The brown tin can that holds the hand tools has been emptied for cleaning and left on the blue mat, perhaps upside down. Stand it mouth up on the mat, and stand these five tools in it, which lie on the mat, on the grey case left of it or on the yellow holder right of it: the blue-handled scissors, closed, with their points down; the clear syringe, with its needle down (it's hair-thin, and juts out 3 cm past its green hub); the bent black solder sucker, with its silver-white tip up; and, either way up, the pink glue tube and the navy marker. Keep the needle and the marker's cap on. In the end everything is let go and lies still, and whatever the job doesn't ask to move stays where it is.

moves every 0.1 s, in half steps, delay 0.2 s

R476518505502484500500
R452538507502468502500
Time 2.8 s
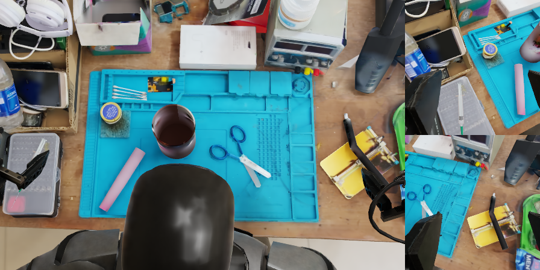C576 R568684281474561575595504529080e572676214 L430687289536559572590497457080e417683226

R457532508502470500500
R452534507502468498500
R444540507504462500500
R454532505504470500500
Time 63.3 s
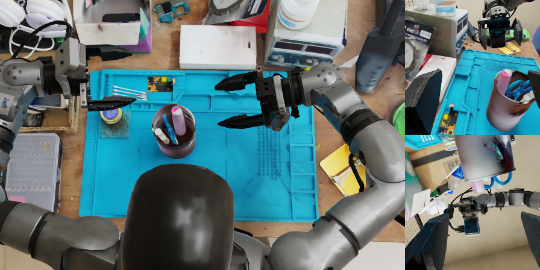C576 R505703310404526490503475403066e565672274 L471692318598516512513493401079e418676267

R552526503478528471500
R556526503478530471500
R556526501478530471495
R558530499478530471495
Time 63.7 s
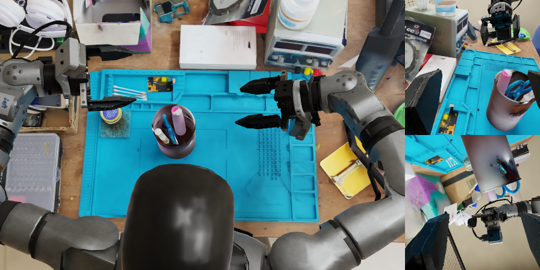C576 R515706310410543502481465408066e569666269 L471692318598516512513493401079e418676267

R558530499478530471495
R560530499480530471495
R562530500480532471495
R562530500480532471495
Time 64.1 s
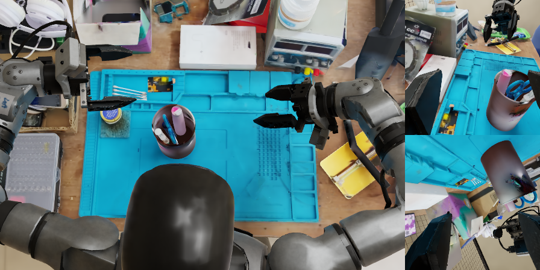C576 R525710311420559512459461418060e571662265 L471692318598516512513493401079e418676267

R562530498478532471495
R564532496478532471495
R568530496478532469495
R570530496480534469495
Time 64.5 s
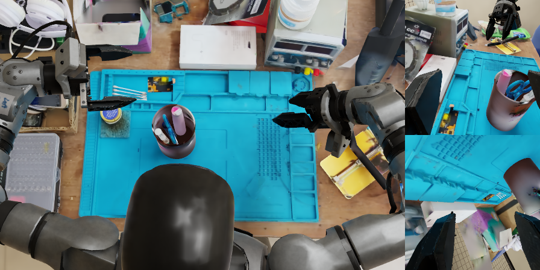C576 R535714311434573518438461431053e572659263 L471692318598516512513493401079e418676267

R570528496480534469495
R568528494480532469495
R568526494478532469495
R566526494478532469495
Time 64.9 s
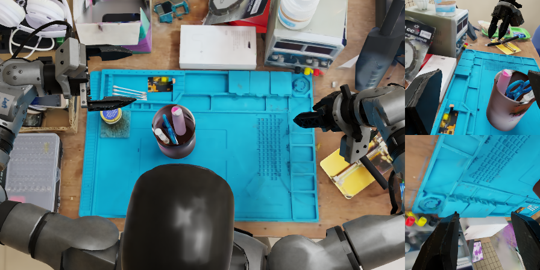C576 R546718310453586520420468449047e571658263 L471692318598516512513493401079e418676267

R569526492478532469495
R569524492480532469495
R548516493485522479495
R542512494487518481495
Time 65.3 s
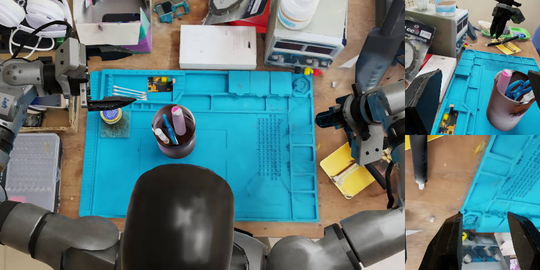C576 R556721310470594516409477465041e570658265 L471692318598516512513493401079e418676267

R542512494487518481500
R542514494487520479500
R532510494491514485500
R528508494493512488500
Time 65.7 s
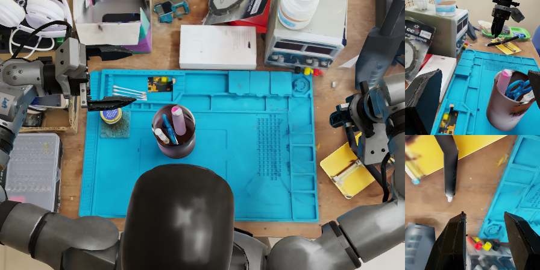C576 R564723309485598511403487479034e568658268 L471692318598516512513493401080e418676267

R526508494493510488500
R526508494491510487500
R524508493491510487500
R526506495493510488500
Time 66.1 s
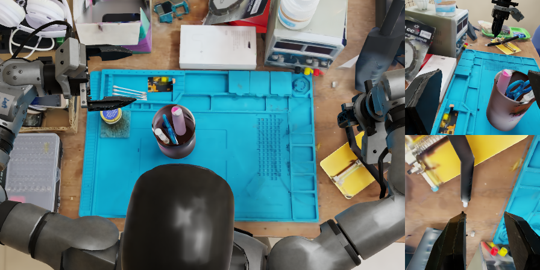C576 R567724309491599509401493485034e568658269 L471692318598516512513493401080e418676267

R526506494493512488500
R522506493493510490500
R516506495494506494500
R512504495496504496500
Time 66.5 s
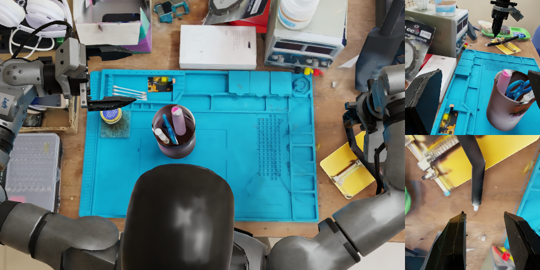C576 R570725308498600505400498491034e566659271 L471692318598516512513493401080e418676267

R512504495
R510504495
R510504495
R508504494
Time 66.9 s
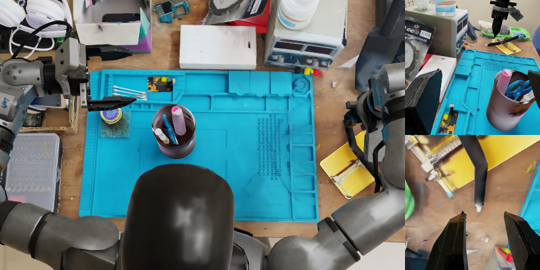C576 R571725308499600504400499492034e566659272 L471692318598516512513493401080e418676267

R506504496
R504502498
hold
hold
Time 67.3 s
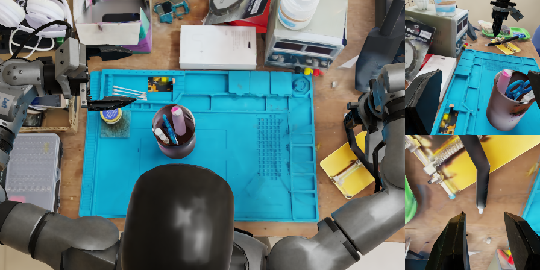C576 R571725308499600504400499493034e566659272 L471692318598516512513493401080e418676267

hold
R498532500500498500500
R496558500500496500500
R494550504
R491532510
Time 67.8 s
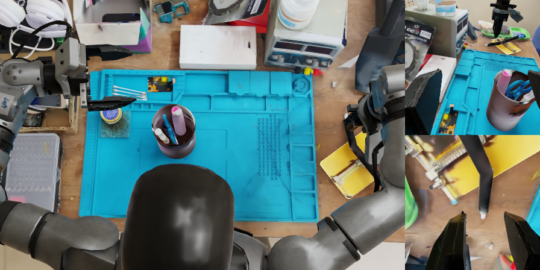C576 R572729307501600501400501492034e566661272 L471692318598516512513493401080e418676267

R493528510
R494522508
R498512508
R498504506504502502466
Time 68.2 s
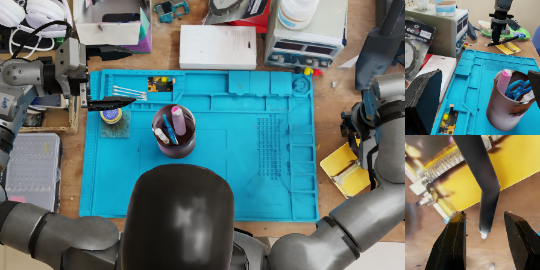C576 R572735307501600501400501491034e566664273 L471692318598516512513493401080e418676267

R496502504502502502466
R496500504502500502480
R496500504502500502483
R496500504502500502483
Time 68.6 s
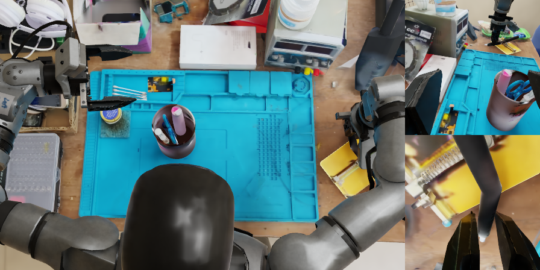C576 R572737307501600502400501491017e566665274 L471692318598516512513493401080e418676267

R496498502502500502483
R496484502
R496472500
R498454500
R500444498
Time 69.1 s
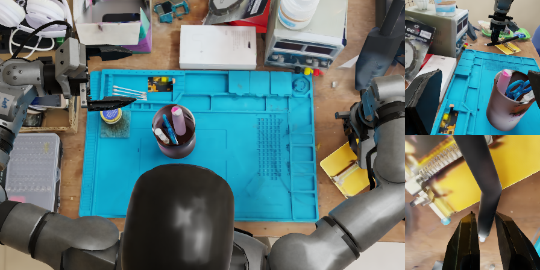C576 R572736308501600503400501490017e566665273 L471692318598516512513493401080e418676267

R500460498
R500482498
R504496498
R504496500
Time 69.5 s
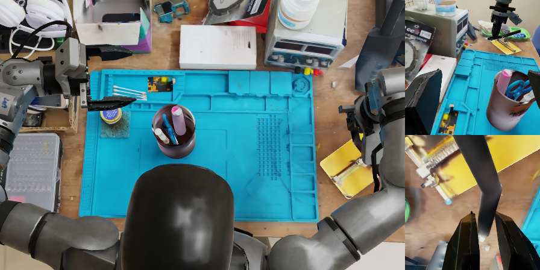C576 R571729308499600504400500491017e566661272 L471692318598516512513493401080e418676267

R504496500
R504496500
R504496502
R502496502
hold
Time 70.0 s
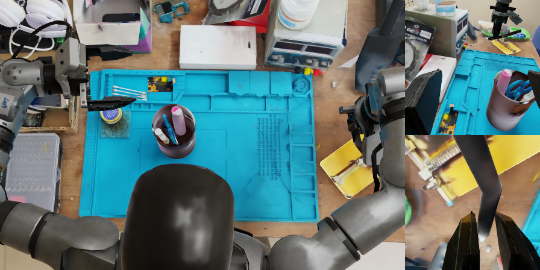C576 R571729307500600503400500491017e566661272 L471692318598516512513493401080e418676267

hold
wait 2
R473488510511498511490
R447474521521494523490
R422466526528490532490
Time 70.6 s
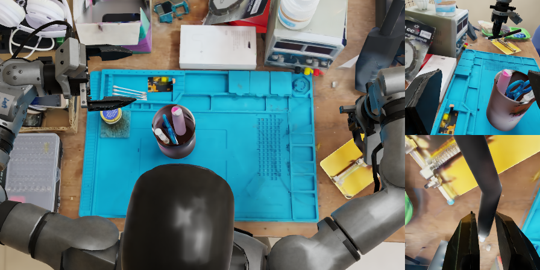C576 R571728308500600504400500491017e566660271 L471692318598516512513493401080e418676267

R410464529532486534490
R433476520523490525490
R433474520523490525490
R427470522524490527490
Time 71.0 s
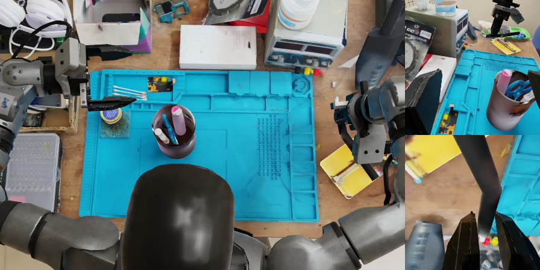C576 R562723311485597519402488486017e569658266 L471692318598516512513493401080e418676267

R437474516521492523490
R433472516521492525490
R427468518524492527490
R437472514521494525490
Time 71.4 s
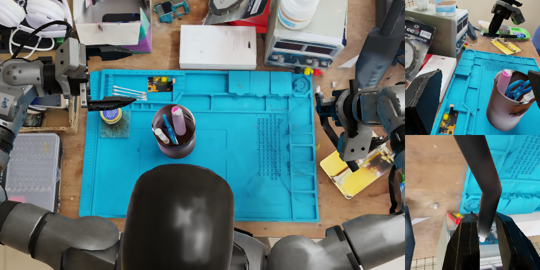C576 R554719314474592529404479479017e571657263 L471692318598516512513493401080e418676267

R433468514523494525490
R427462516526492528490
R437468510523494523490
R433462510525494525490
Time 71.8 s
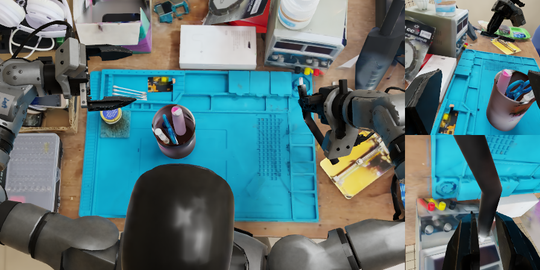C576 R543714316460583540409470472017e572657260 L471692318598516512513493401080e418676267

R425456510528494530490
R415444509534492536490
R413440507536492536490
R418434503536494536490
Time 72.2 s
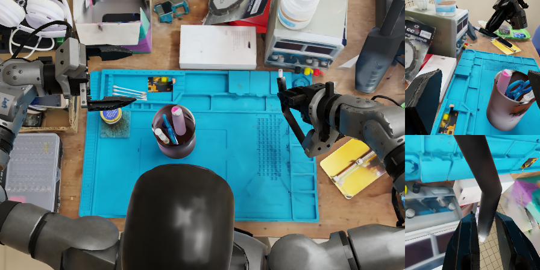C576 R534709318450572548414464465017e573658257 L471692318598516512513493401080e418676267

R418430501536494536490e506518494
R426428494536496536490e506520494
R426422490538494536490
R423408486542492536490
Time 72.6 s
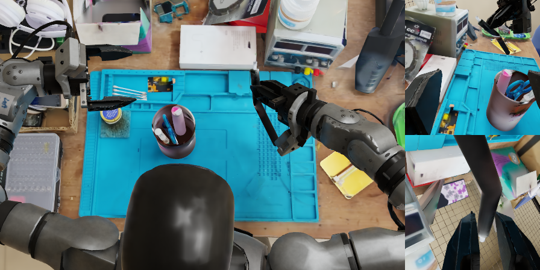C576 R521701318436550558423456454017e574659255 L471692318598516512513493401080e418676267

R429414480538494536490
R428418470536494538490
R426420466534494538490
R438434468526496534490
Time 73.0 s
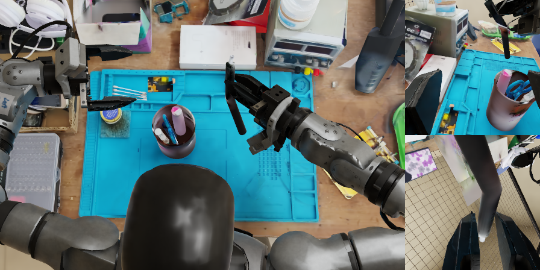C576 R508687316426520565435453441017e575663257 L471692318598516512513493401080e418676267

R453450475519496525490
R469466482513498519490
R475474485509496515490
R481480485505498512490
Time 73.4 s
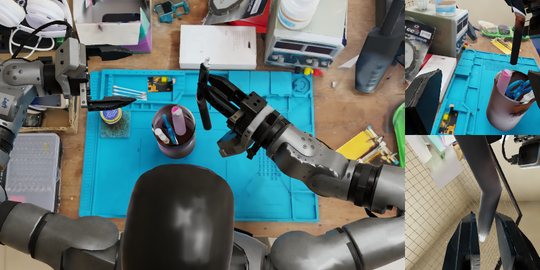C576 R498679312423499564444452433017e573668262 L471692318598516512513493401080e418676267

R483482487503498510490e496526508
R481484485503496510490e496528508
R483482487505496510490
R483480487508496508490
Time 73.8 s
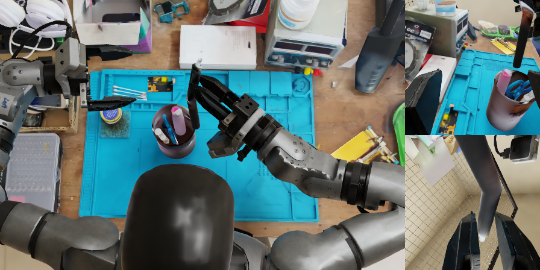C576 R495677311424493564447450431017e572672265 L471692318598516512513493401080e418676267

R487484489504498508490
R492486492504498508490
R496488492502498506490
R496490492502498506490
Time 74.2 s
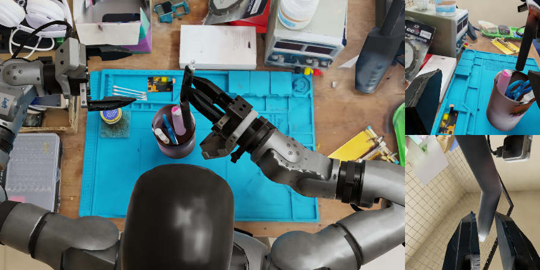C576 R492675310423490563449451429017e571675266 L471692318598516512513493401080e418676267

R496492492
R496490492
R498492494
R498496496
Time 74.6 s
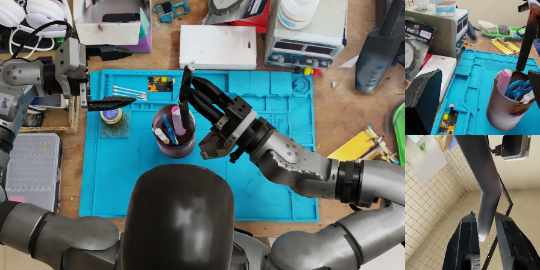C576 R492675310423489563449451429017e571675266 L471692318598516512513493401080e418676267

hold
hold
hold
hold
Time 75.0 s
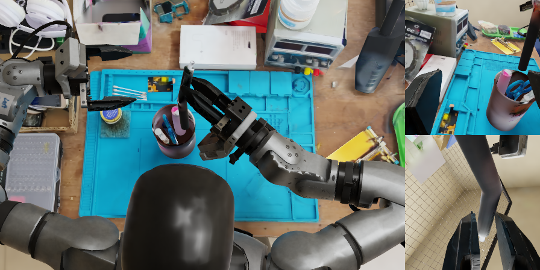C576 R492674309423487562450450429017e571676266 L471692318598516512513493401080e418676267

R498514492508500502508
R497528482518502505500
R499550486514502503500
R500558492510502501500
R502566500
R500570500
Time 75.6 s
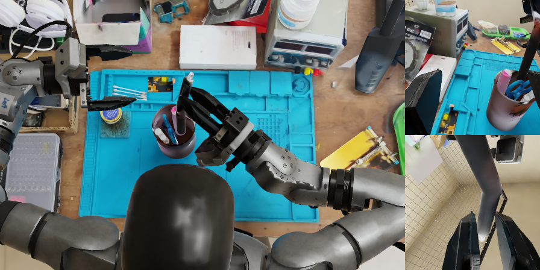C576 R491678307424482562452453426017e570682266 L471692318598516512513493401080e418676267

R502568502
R502560502
R502548500
R500538498
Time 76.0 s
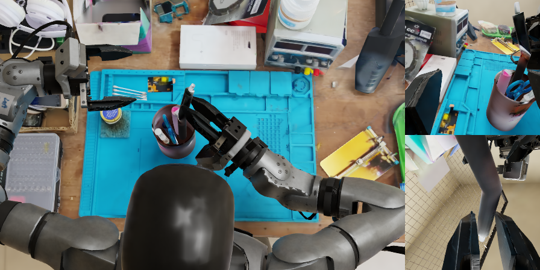C576 R492690307424480562452454426017e568690264 L471692318598516512513493401080e418676267

R500534498
R500530498
R500526498
R498520498
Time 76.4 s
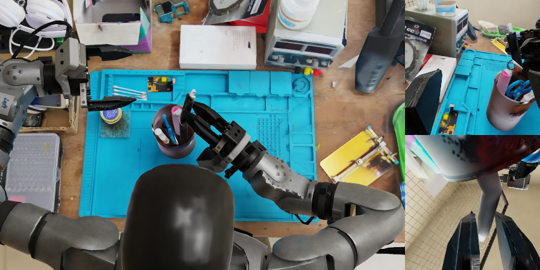C576 R492697307424480562451455425017e567694263 L471692318598516512513493401080e418676267

R498518496
R498518496
R498518496
R498518496
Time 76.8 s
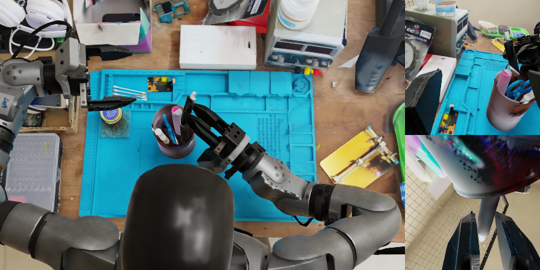C576 R492701307424480562451455425017e566696262 L471692318598516512513493401080e418676267

R498514496498498498514
R498510496498498498511e500496508
R498508496498498498505
R500508498
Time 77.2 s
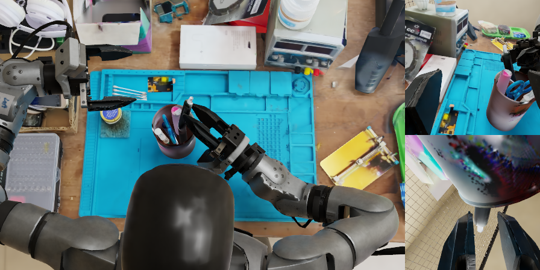C576 R492702307424480562451455425022e565697262 L471692318598516512513493401080e418676267

R502508500
R500508500
R500506500
hold
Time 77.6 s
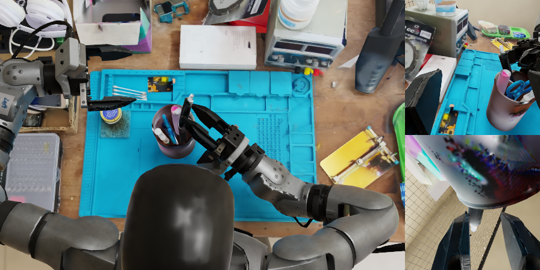C576 R492703307423480561452456424028e565697263 L471692318598516512513493401080e418676267

hold
hold
R515496489
R527490478
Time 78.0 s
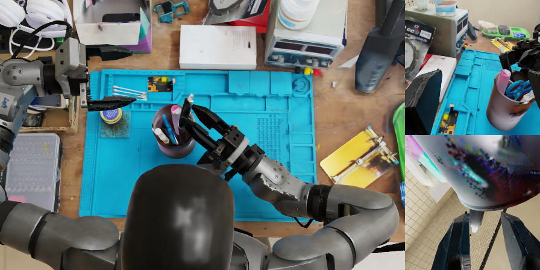C576 R492703307423481561452455425028e566696263 L471692318598516512513493401080e418676267

R551486483498498502500
R565482490498492506500
R556488501496494506500
R557494513496498506540
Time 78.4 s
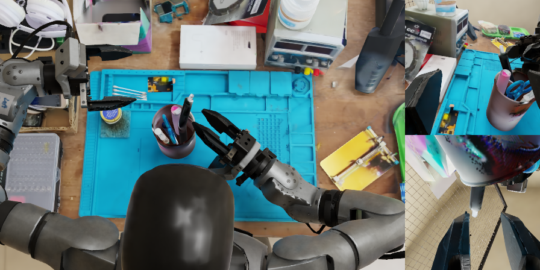C576 R498702305422482560452456424028e569692260 L471692318598516512513493401080e418676267

R559498523500500504540
R566502532500504500538
R545498525502504500519
R537500520502504500507
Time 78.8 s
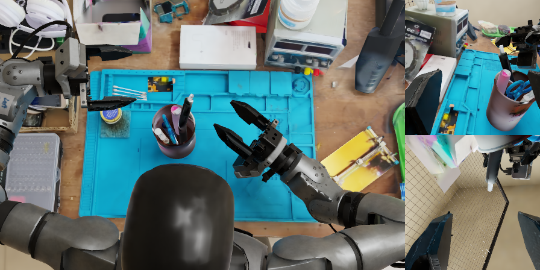C576 R507701306421482559455453424060e573686257 L471692318598516512513493401080e418676267

R535500518
R537500520
R533500516502504498500
R527500514
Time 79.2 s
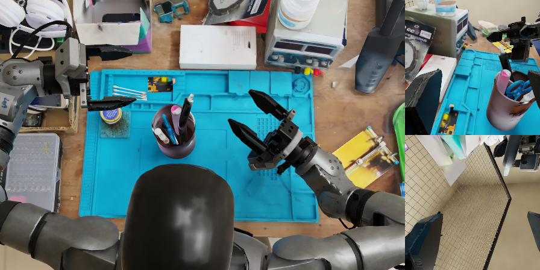C576 R515701310422481560454453425079e574684256 L471692318598516512513493401080e418676267

R523500511
R521502511
R519500511
R519500511
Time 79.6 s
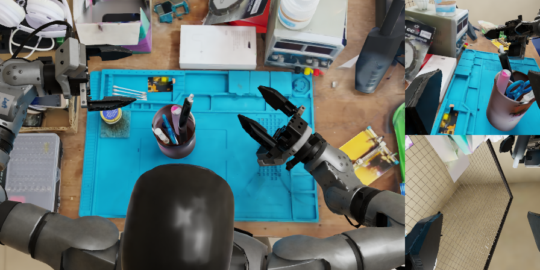C576 R519701311422481560453454425079e575683256 L471692318598516512513493401080e418676267

R520500509
R518498509
R514498507
R508498506
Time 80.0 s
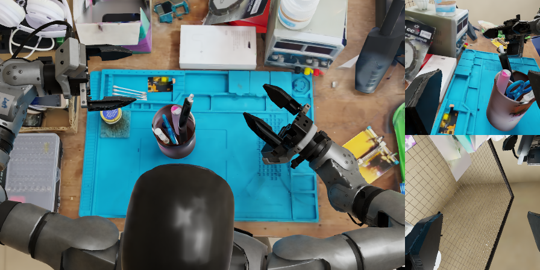C576 R521701312422481560453453425079e575682256 L471692318598516512513493401080e418676267

R506498504
R506498504
R508498504
R506500504
R504500502
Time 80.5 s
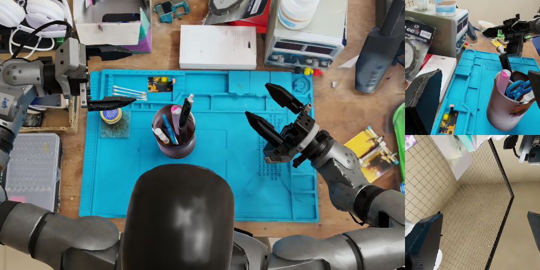C576 R521701313423481560453454425079e575682256 L471692318598516512513493401080e418676267

hold
hold
hold
hold
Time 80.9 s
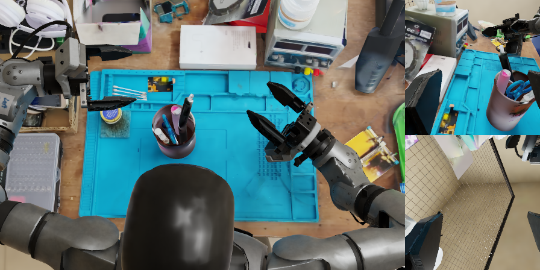C576 R522701313423481561452454425079e575682255 L471692318598516512513493401080e418676267

hold
hold
hold
hold
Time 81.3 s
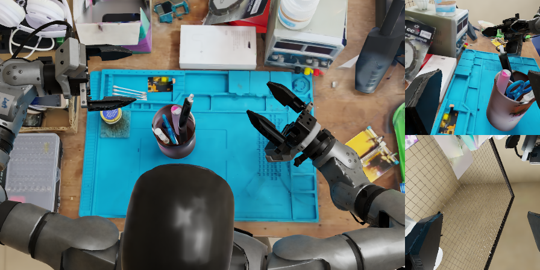C576 R522701313423481561452454425079e575682255 L471692318598516512513493401080e418676267

hold
hold
hold
hold
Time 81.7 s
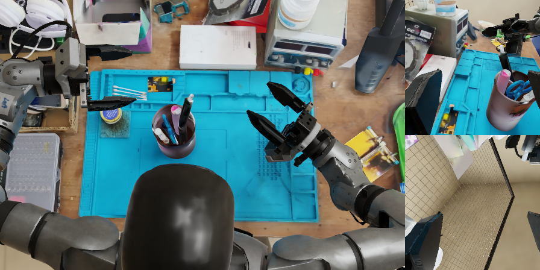C576 R522701313423481561452454425079e575682255 L471692318598516512513493401080e418676267

hold
hold
hold
hold
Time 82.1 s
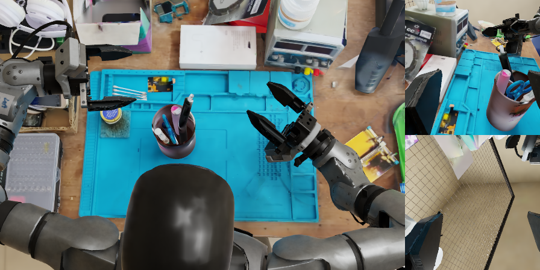C576 R522701313423481561452454425079e575682255 L471692318598516512513493401080e418676267

done
